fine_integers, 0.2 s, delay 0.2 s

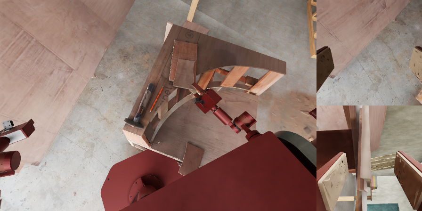R 424 -423 19, 96 29 0, 0 0 100, 45. L 566 397 -29, 67 0 -74, 1 -100 1, 74. Base. Head -25 68. Camera 170 -36 693, 32 -24 -92, -41 -91 9
42394,-42329,1851,10528,14201,14184,4476,56641,39730,-2897,29260,227,11295,7400,0,0,0,-4342,11876

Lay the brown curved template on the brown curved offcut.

39647,-42870,1774,10526,14159,14228,4390,56635,39738,-2897,29257,238,11300,7400,0,0,3,-4326,11868
